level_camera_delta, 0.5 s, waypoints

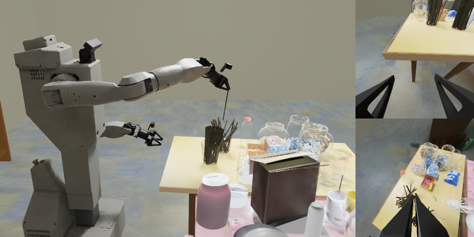R 273 471 1766, 70 65 29, 34 5 -94, 5. L -114 886 1990, 92 38 -8, -8 -2 -100, 89. Base. Camera 881, 0 34 94, 100 0 0

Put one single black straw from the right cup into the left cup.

R530506523500503498497 L500500500 B500500499
